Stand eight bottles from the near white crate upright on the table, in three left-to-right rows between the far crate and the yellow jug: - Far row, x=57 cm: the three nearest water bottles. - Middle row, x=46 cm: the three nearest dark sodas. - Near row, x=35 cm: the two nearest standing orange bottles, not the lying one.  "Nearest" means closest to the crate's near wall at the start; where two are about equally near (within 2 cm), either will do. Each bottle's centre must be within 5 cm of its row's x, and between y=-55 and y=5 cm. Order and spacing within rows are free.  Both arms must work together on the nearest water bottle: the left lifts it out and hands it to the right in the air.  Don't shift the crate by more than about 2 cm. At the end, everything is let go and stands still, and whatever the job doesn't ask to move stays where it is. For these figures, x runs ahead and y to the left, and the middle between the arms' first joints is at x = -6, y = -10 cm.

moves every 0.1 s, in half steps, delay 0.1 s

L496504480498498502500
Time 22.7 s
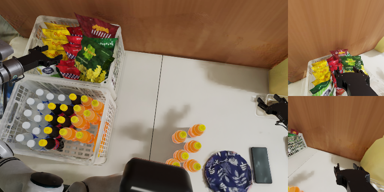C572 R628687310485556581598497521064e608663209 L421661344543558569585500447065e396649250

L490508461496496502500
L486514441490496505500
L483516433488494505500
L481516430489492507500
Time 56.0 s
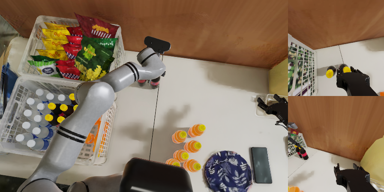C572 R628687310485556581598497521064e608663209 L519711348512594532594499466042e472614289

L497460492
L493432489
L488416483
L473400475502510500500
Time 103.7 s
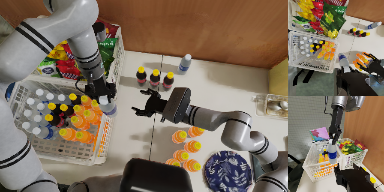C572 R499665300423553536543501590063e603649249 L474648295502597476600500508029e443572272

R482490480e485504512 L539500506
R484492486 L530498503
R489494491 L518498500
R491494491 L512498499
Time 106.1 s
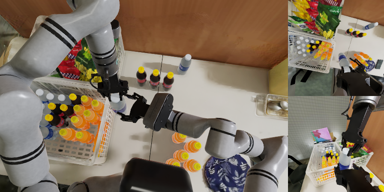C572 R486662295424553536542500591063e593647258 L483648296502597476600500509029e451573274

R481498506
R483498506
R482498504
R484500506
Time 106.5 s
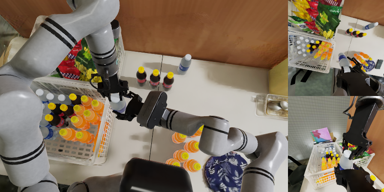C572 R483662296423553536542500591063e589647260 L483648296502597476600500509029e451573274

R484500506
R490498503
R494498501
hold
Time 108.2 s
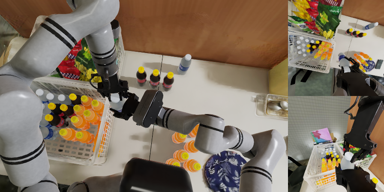C572 R481662296423553535542500591054e588647261 L483648296502597476600500509030e451573274

L500498500502500500512
hold
R500516502 L499480508
R504536504 L499462514
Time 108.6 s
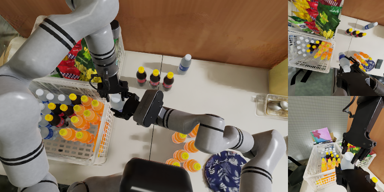C572 R481663297423553536542499591054e589648259 L483646296502597476600500508042e451573273

R526538519 L471466507
R546524535 L441478498500502502500
R559512546498508502490 L433496497502502502500
R561506544498512502490 L443514494504502502500
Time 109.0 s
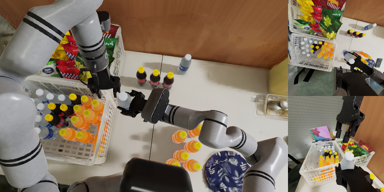C572 R489670303424553536543500590054e594651254 L474641296501597476600500506042e447572272

R559502542500512502490 L447520493504504500500
R559504544498516500490 L447518493504504500500
R559504544498518500490 L447520493504502500500
R559504544500520500490 L447520493504504500500
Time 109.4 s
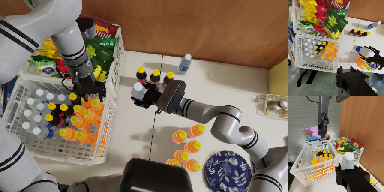C572 R501671311428554544552500586054e600651250 L464645294501598478600500502042e437569267

R561506546500522502490e514512476 L445520494506504499500
R559504546502522502490e510514477 L447522493506504499500
R559506544500522500490 L447520493504504500500
R559504542500522500490 L447520491504504502500
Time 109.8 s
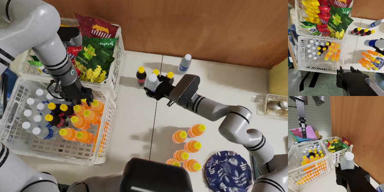C572 R513672320435553554564500577054e603652245 L454649292500598481600499497042e427568262

R561504544500524500490 L445522492504504502500
R561506544500524500490 L447522491506506499500
R561504544502524500490 L445520494506504499500
R561504546502526500490 L447520491506504499500
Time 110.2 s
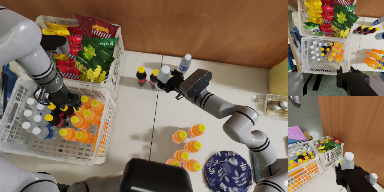C572 R526674329445554564576500565054e604653243 L444653289499599484600500492042e420569257

R559504546502526500490 L447522491504506500500
R557504542500526500490 L447520491504506500500
R559504542500526500490 L445520492506504499500
R559504544502524500490 L445522490506504499500
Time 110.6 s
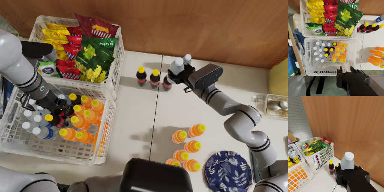C572 R538675338459553574587500549054e603655242 L433657287499599487599499487042e413570251

R557504544500524500490 L447522489504504500500
R557504542500526502490e481516506 L447520489504506502500
R555500543502524500490e479516508 L447520489504506502500
R553504543500524500490 L447522489506506499500
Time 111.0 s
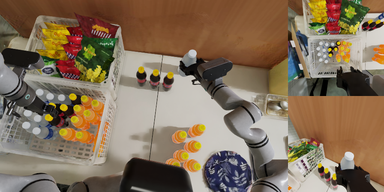C572 R549676346471553579594500534054e601656243 L424660285498599490598500482042e408572245

R555506543500524500490 L447522489506504499500
R553504543502522500490 L445522490504504500500
R551514541502522500490 L447522489504504500500
R549518541502522502490 L446522487504504500500
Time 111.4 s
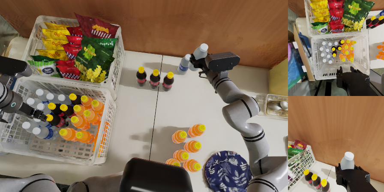C572 R563679355487554583599500515054e597658245 L413665283499600494597500476042e404574238

R544530538502520502490 L448524487504504500500
R542536534502518500490 L449528489504504500500
R533548527502516500490 L451532489504504500500
R525556524502516500490 L453534489504502500500
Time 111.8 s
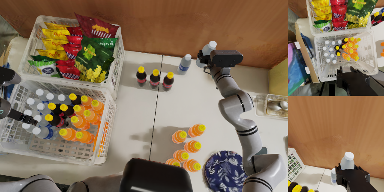C572 R573686361498553584600500502054e594661246 L404670281499600496596499472042e403574234

R518564516500516500490 L457538490502502500500
R515568510500514500490 L461540490502504500500
R509568509 L465544494502504500500
R507570507 L469548493502502500500
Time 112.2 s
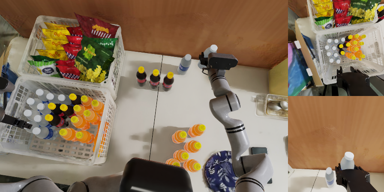C572 R578701364508553584600500491054e587665245 L396678279500600498595499468042e403574234

R509568507 L475552495502502500500
R507568507 L481552494
R503568506 L487554493500500500500
R498562504 L489550495
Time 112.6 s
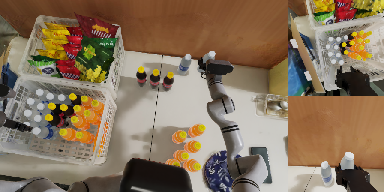C572 R581716365508553584600500490054e584668244 L392689279501600500594499466042e404574239

R494538505 L493536495
R490526505 L496528496
R491524507 L496526496
R490528503 L495524494
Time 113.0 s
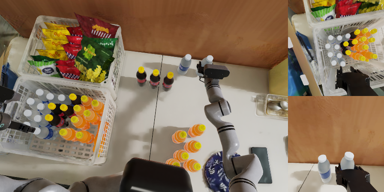C572 R582723365508554584600500491054e581669245 L391694279501600500594499466042e405574244

R490520505 L497520494
R486512505 L498516496
R486506505 L498510496
R488500505 L498510496
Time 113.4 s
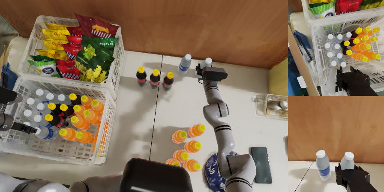C572 R582728366508553584600500491054e577670245 L391698278501600500594499466042e406575248

R490500503 L498514498e508500519
R492502501 L498518496e508502521
R492502501 L500516502
R492502501 L500512500
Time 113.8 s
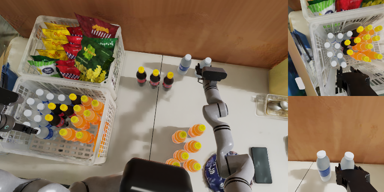C572 R581728366508553585600500491054e576670245 L391700278501600500594499466042e407576250

R492502501 L498506496
R492502501
R492502499
R492502499
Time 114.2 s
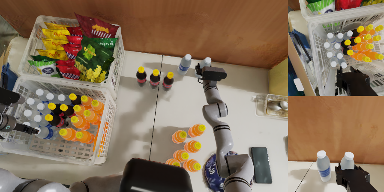C572 R581728366508553585600500491054e576670245 L391701278501600500594499467042e407576251

R494502499
R494502499
R494502499
R494502499
R496502500
R496502500
R496502500
R496502498
R496502498
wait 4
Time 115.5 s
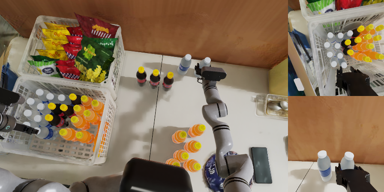C572 R581728366507553585600500491054e576670245 L391701278501600500594499467042e407577252

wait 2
L500520500
L500534502
L502530498
L502524498
L502522500
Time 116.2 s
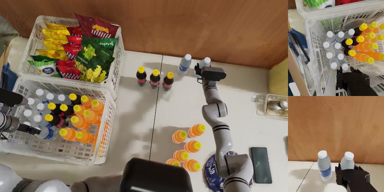C572 R581728366507553585600500491054e576670245 L391707278500600500594500466042e406579256

L500522500
L500518498
L500516498
L502514500
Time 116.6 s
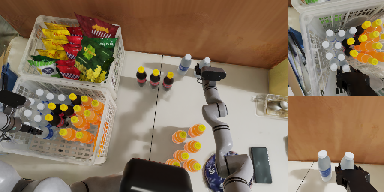C572 R581728366507553585600500491054e576670245 L391711278500600500594500466042e406581259

L502516500
L502512500
L502506500
hold
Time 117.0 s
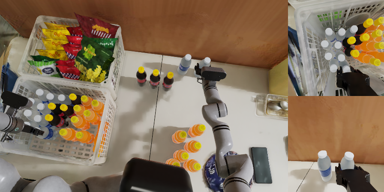C572 R581728366507553585600500491054e576670245 L391713278500600499594499466042e405583260

hold
hold
L500500502502500500460
L500500500500500500460
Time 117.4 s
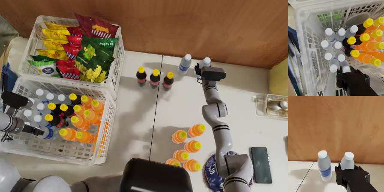C572 R580728366507553585600500491054e576670245 L391713278500600500594500466030e405583260

L502500498500500500470
L502500498500500500471
L502500498500500500471
L502500498500500500471
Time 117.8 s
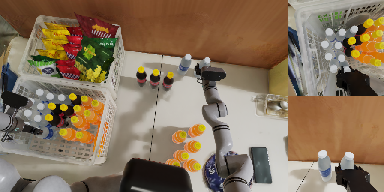C572 R580728366507553585600500491054e576670245 L391713278500600500594500466029e405583260

hold
hold
hold
hold
R500500500500500500514 L502478498
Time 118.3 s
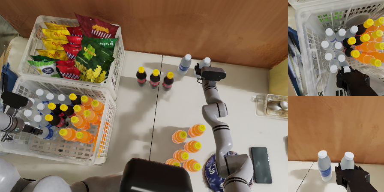C572 R580728366507553585600500491054e576670245 L391713278500600500594500466029e406582259

R500500500500500500511 L502458498
R500500500500500500509 L500438504
R504494504 L503428506
R504494504 L503446506
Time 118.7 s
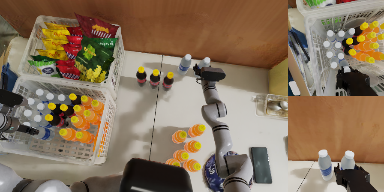C572 R580729366507553584600501491063e576671245 L390702277500600499595500467029e406577253

R503482494 L505446508
R502470484 L502434504
R502478484 L501446506
R491472471 L501442508
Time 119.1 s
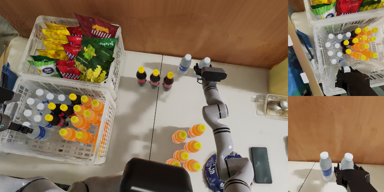C572 R580725364507553585600501492063e576672242 L391693277500600499594500467030e406574243

R475452456 L502426502
R467454457500496500500 L499420506
R470474463498494502500 L500424504
R471476469498492500500 L500426500
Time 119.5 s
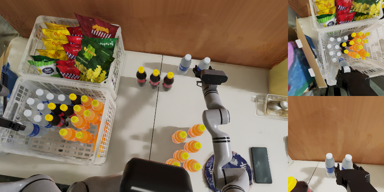C572 R575716357505553585600500494063e575676235 L391678278500600500594500466030e402575232

R480480478 L500448500
R482482480500494500500e535496486 L508450503
R473482477500490500500e547492485 L516438502
R481476476500488498500 L521428508
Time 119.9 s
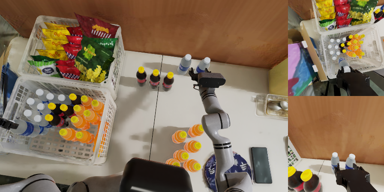C572 R569712352500553585600501499063e578677231 L392666278500600500594500466030e401577227

R488484483500492500500 L512450503
R482482482500490500500 L527460507
R473480477500486498500 L543456510
R469474475500484500500 L556450516
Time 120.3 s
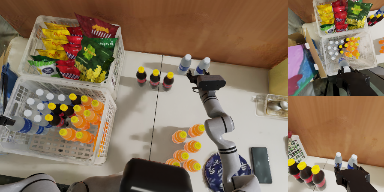C572 R564707348492553585600500509063e584676229 L398654280500600500594500467030e400577228

R484486484500492500500e532488495 L533470509
R476482480500488500500e536484494 L537482510
R461470470502478496500 L551482511
R450462463502472500500 L568484517
